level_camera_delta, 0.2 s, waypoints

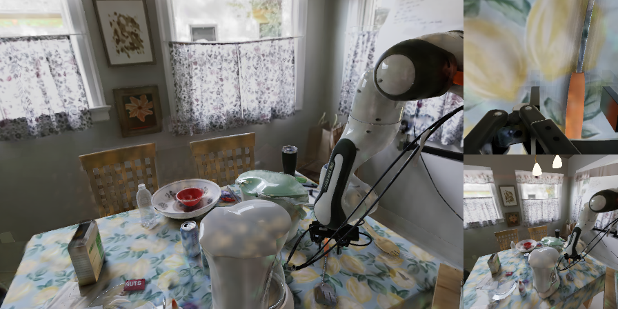R 305 680 745, 4 100 8, -95 2 31, 56. Camera 701, -2 37 93, 100 6 0

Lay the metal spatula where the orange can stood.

R496506505499499502499
